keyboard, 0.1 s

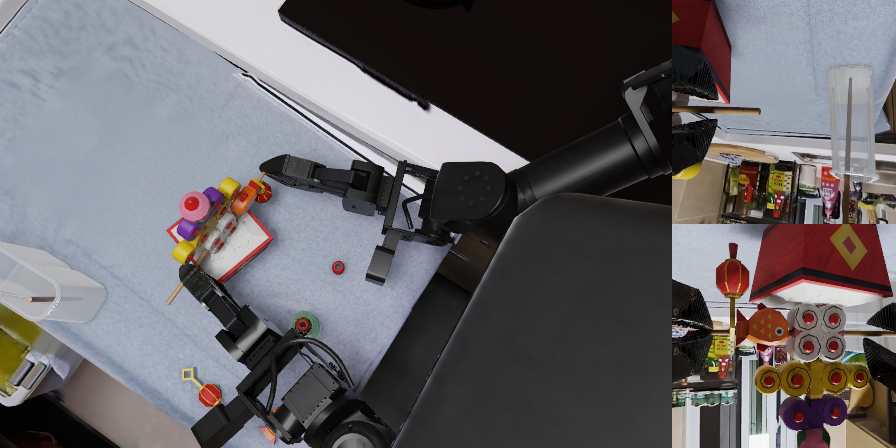R -97 804 269, -97 3 25, -3 -100 0, 3. L -199 805 119, -67 34 66, -29 -94 19, 19. Camera 926, 0 97 22, 100 0 0

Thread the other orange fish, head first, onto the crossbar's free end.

R> x3 L> d6 r2 s6
